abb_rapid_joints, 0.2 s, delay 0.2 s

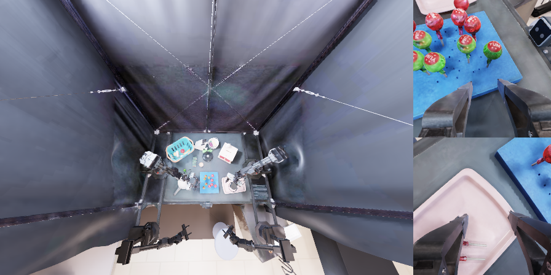R joints 24 -17 57 24 19 -53, -155 -195 70, -35 42 -84, 57 80 17, 49. L joints -25 5 55 -12 -27 4, -157 80 63, -27 -79 -54, -96 29 4, 32. Camera -252 44 1246, 44 -3 -90, 0 -100 3
T_ROB_R: MoveAbsJ [23.8,-17.3,56.5,23.8,19.0,-53.1], vmax, fine, tool0;
T_ROB_R: g_MoveTo 48.9;
T_ROB_L: MoveAbsJ [-24.7,4.6,54.5,-12.5,-27.0,4.3], vmax, fine, tool0;
T_ROB_L: g_MoveTo 31.6;

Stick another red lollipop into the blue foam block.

T_ROB_R: MoveAbsJ [23.9,-20.7,52.8,15.3,34.6,-60.8], vmax, fine, tool0;
T_ROB_R: g_MoveTo 50.3;
T_ROB_L: MoveAbsJ [-22.6,11.7,48.9,-0.8,-24.6,0.6], vmax, fine, tool0;
T_ROB_L: g_MoveTo 30.8;
